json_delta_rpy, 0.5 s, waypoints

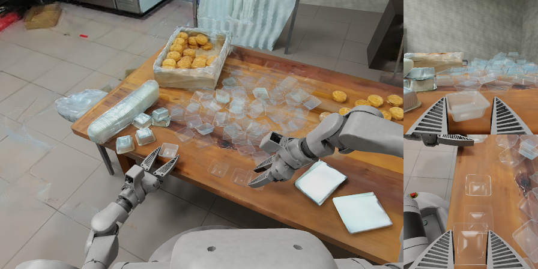R 460 -133 76, 23 45 -87, 90 -43 1, 54. L 607 172 25, 86 -51 -4, -51 -86 0, 73. Camera -58 38 848, 68 0 -73, -2 -100 -2

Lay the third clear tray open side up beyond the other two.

{"right": {"position": {"x": -12.7, "y": -26.3, "z": -21.9}, "rotation": {"roll": -0.1, "pitch": 0.5, "yaw": 0.0}, "grip": 0.43}, "left": {"position": {"x": 11.9, "y": 1.8, "z": -2.5}, "rotation": {"roll": 0.0, "pitch": 0.1, "yaw": 0.2}, "grip": 0.56}}
